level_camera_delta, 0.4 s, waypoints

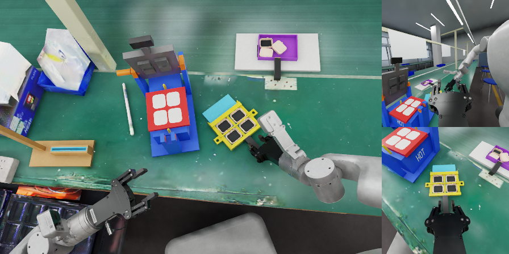R 101 807 249, -43 70 57, 80 0 61, 32. L -164 575 95, 86 -25 45, 46 0 -89, 49. Camera 857, -11 93 35, 99 12 0

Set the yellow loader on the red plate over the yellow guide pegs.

R497529502499501500499 L500500500500500500501
